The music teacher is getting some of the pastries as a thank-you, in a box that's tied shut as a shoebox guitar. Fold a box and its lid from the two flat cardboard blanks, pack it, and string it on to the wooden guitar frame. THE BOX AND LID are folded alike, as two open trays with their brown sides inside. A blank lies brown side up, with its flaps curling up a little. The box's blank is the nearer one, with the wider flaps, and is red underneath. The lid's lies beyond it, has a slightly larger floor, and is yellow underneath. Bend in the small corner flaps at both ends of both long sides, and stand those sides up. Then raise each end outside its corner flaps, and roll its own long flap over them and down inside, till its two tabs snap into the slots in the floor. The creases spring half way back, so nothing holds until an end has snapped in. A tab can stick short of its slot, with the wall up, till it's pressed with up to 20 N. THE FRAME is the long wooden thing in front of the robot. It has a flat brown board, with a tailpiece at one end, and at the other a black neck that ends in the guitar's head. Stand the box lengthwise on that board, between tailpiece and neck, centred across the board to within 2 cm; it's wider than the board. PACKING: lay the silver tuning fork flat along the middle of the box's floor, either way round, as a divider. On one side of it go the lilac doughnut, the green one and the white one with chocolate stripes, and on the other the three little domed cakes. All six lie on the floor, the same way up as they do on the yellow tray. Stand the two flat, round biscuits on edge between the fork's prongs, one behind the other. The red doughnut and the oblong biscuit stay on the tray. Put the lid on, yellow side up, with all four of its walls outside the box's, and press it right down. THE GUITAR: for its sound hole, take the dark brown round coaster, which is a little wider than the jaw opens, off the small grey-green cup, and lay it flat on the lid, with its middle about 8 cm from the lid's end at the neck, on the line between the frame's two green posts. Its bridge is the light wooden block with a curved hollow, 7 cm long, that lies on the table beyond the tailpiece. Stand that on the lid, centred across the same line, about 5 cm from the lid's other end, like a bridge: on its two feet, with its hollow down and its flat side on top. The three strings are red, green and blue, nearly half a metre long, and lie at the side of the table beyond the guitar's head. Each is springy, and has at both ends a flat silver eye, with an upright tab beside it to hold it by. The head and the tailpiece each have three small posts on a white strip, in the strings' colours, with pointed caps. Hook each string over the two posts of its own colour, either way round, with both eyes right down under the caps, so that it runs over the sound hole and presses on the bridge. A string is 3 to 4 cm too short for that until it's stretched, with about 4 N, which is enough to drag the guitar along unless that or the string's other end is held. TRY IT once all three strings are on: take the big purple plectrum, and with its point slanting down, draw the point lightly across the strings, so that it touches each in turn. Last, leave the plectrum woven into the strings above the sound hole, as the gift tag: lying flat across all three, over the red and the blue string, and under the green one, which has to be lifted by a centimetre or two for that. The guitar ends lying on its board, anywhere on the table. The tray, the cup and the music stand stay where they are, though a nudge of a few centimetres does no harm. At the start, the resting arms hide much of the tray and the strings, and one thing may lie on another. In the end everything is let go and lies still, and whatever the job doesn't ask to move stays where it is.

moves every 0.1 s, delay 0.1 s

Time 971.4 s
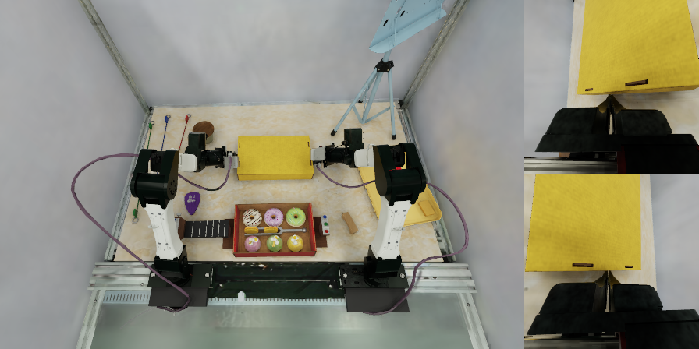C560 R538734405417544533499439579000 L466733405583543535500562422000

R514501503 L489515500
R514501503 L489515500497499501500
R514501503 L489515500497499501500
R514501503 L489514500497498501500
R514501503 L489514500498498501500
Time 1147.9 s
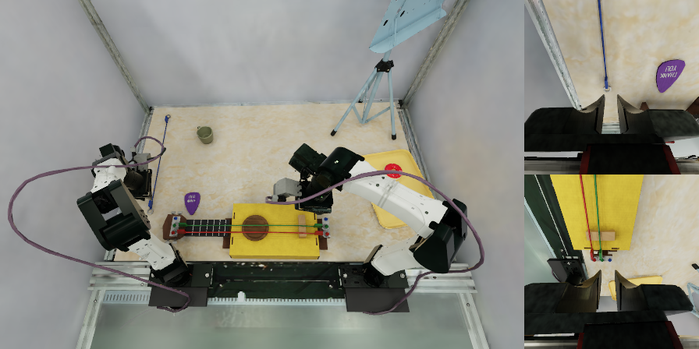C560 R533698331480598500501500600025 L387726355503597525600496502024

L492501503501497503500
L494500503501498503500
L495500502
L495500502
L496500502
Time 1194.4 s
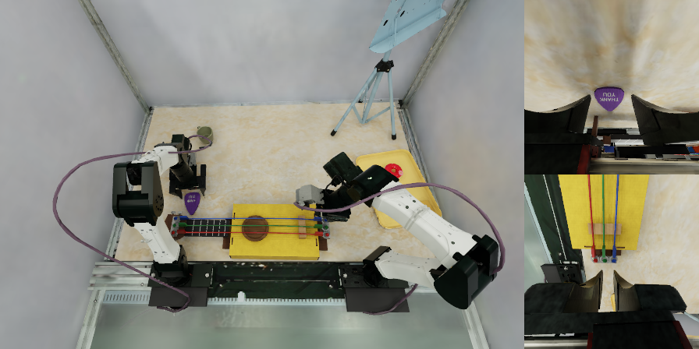C560 R541705327459591500501500600020 L424739364502600507599497511081

L498503500
L498503500
L498503500
L498503500
L498503500
L499503500
L499502500
hold
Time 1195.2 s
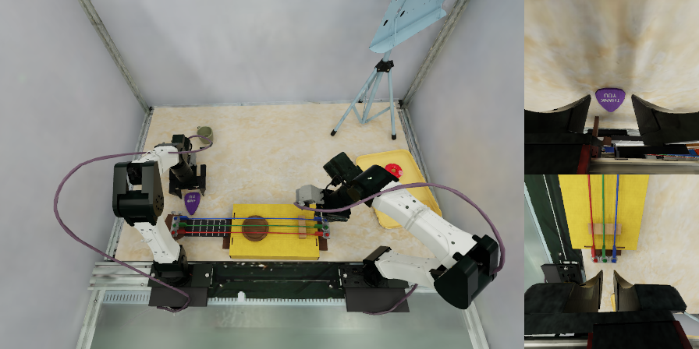C560 R541705327459591500501500600020 L424739364500600507599499511081

hold
hold
L500501500500501500485
L500501499500501500485
L500501499500501500489
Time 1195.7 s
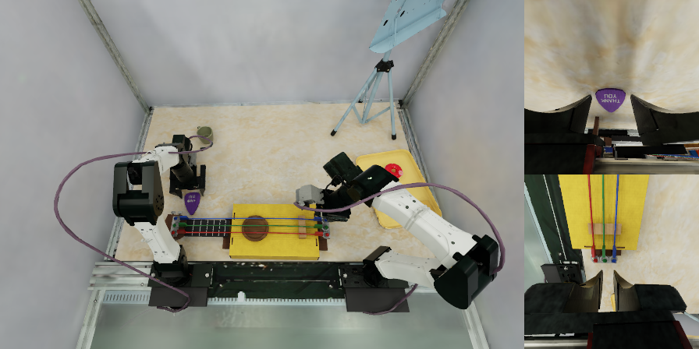C560 R541705327459591500501500600020 L423739364500600507599499510073

hold
hold
hold
L500500500500500500482
L500500500500500499481
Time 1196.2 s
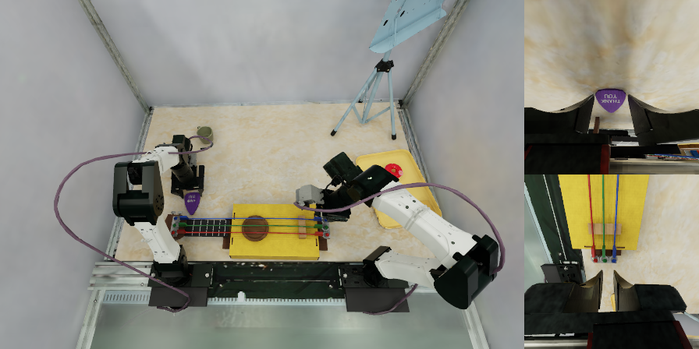C560 R541705327459591500501500600020 L423740364500600507600499510064

L500500500500500500487
L500499500500500500490
L500500500500500500490
L500499500500500500490
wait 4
L500490500
L500480499
L504465499502500500490
L507450502505500500490
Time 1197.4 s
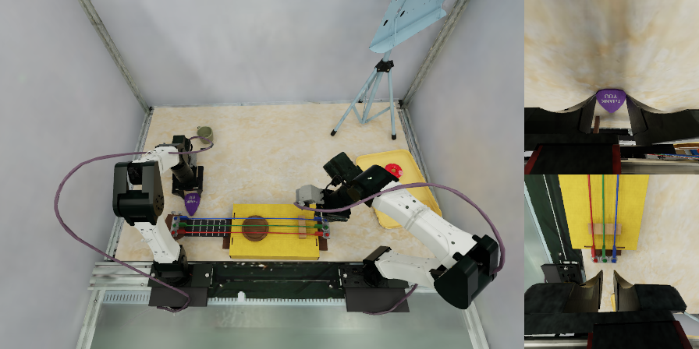C560 R541705327459591500501500600020 L423739362500600505600500509059

L515430506511501500490
L520418507514501500490
L528417500515500499490
L533422492515499499490
L536443481512498499490
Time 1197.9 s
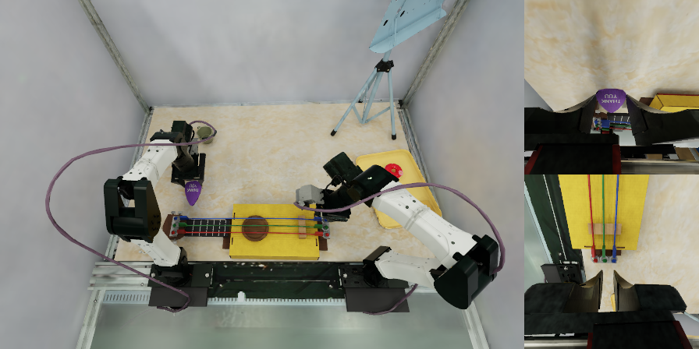C560 R541705327459591500501500600020 L431717365500598518600499503059

L537461476510497499490
L536473476509496499490
L524484482506494499490
L523491480506493500490
L524495480507493500490
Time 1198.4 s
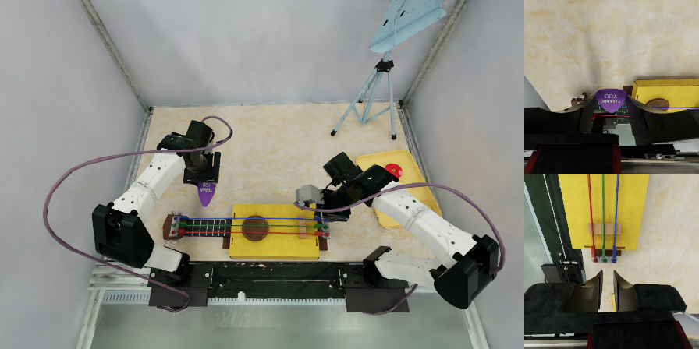C560 R541705327459591500501500600020 L446704357502595530600498498059

L530495476509494500490
L526493484509495498490
L525491487510493497490
L527492488511493497490
L522493491510493498490
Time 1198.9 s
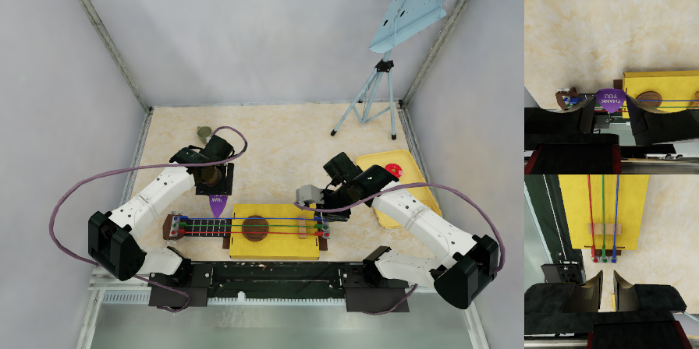C560 R541705327459591500501500600020 L457704348501594534600501497059

L527492489510494497490
L527492490511493497490
L521492493510493497490
L526493489510494496490
L526494490510492497490
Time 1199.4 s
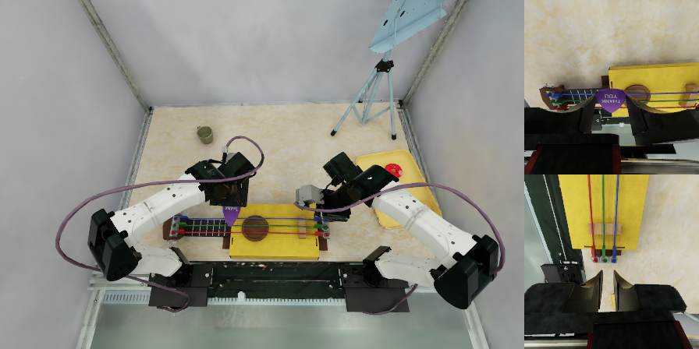C560 R541705327459591500501500600020 L469704341501591541600501494059

L522494492510492497490
L523495492509494497490
L518494496508493498490
L517494498508493498490
L517493498507494498490
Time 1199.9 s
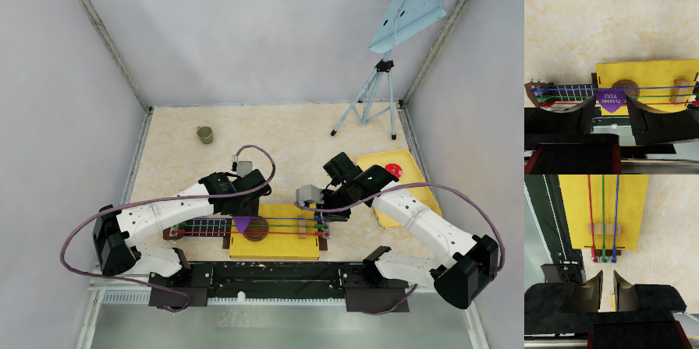C560 R541705327459591500501500600020 L477704335502588548600501495059

L515490500507494497490
L512488502507494497490
L510488503506494497490
L509489503506495497490
L509489502505495498490
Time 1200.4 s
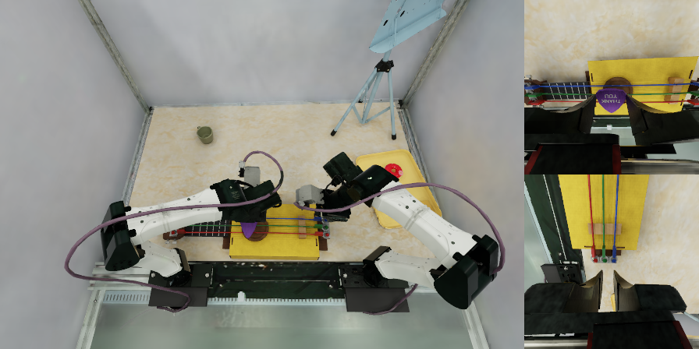C560 R541705327459591500501500600020 L482705332501586551600501496059

L509489502505496498490
L508489503505496498490
L504490505505496498490
L502490506504496498490
L501490506504496498490
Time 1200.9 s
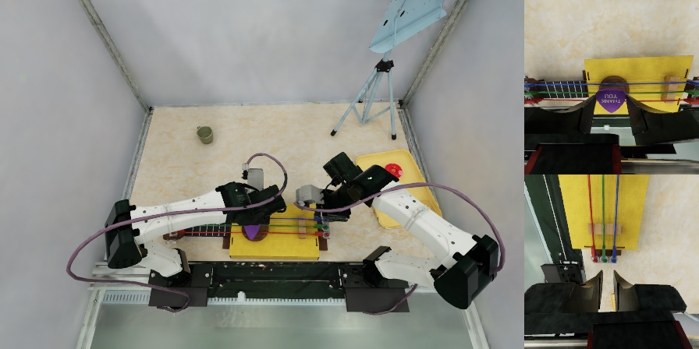C560 R541705327459591500501500600020 L484705331501585553600501496059

L501490506504496498490
L501490506504496498490
L501490506503497498490
L501490506503497498490
L502490506503497498490
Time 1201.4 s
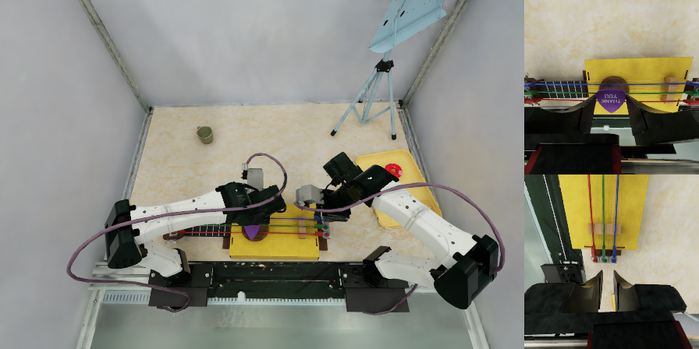C560 R541705327459591500501500600020 L484705331501585553600501497059

L502490506503497498490
L502490506503497498490
L502490506503497498490
L502490506503497498490
L501491505503497498490
L500495504502498499490
L498498502
L498499501
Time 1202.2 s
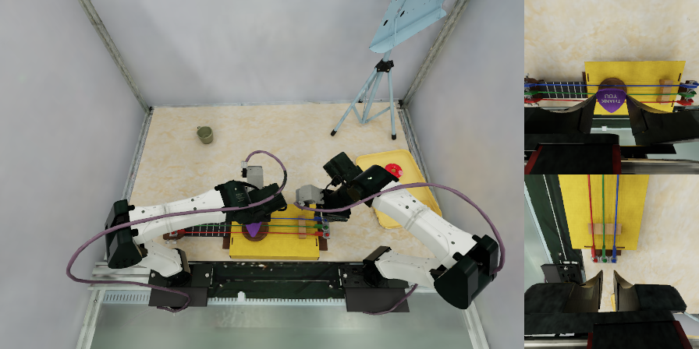C560 R541705327459591500501500600020 L485702332501584555600499499059

hold
L499504500
L499508501
L499511501
L499512501
L499514500
L499514500
L499515500
